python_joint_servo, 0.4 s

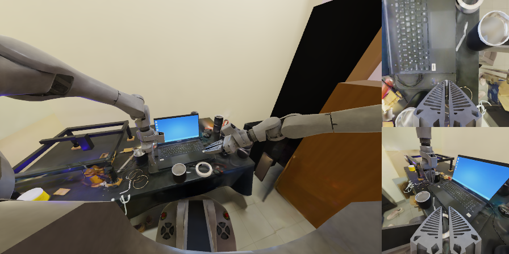R joints 25 -71 -139 -115 67 -5 23, 251 -68 168, 28 74 -61, 94 -35 0, 18. L joints -28 39 142 -92 -57 39 -44, 252 268 68, -4 -2 -100, -97 -23 5, 8. Base. Camera -236 26 613, 86 0 -51, 0 -100 0
right.servo_j([0.441, -1.243, -2.418, -1.999, 1.163, -0.082, 0.405])
right.gripper.move(0.018)
left.servo_j([-0.497, 0.685, 2.474, -1.603, -0.990, 0.683, -0.761])
left.gripper.move(0.008)
base.move(0.000, 0.000, 0.000)

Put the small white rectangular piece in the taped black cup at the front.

left.servo_j([-0.538, 0.685, 2.447, -1.643, -1.065, 0.785, -0.745])
left.gripper.move(0.006)
